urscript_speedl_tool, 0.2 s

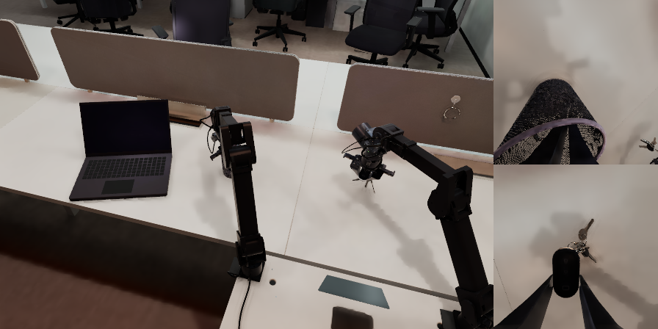R 419 844 855, 10 95 30, 85 7 -51, 35. L -43 876 980, 23 96 19, 83 -29 47, 1. Camera 939, 0 68 73, 100 0 0

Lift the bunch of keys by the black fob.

speedl(in_tool([0.006, -0.005, -0.004, 0.03, -0.01, 0.01]), a=5) # right
rq_move(255) # right
speedl(in_tool([0.000, 0.000, 0.000, 0.00, 0.00, 0.00]), a=5) # left
rq_move(255) # left
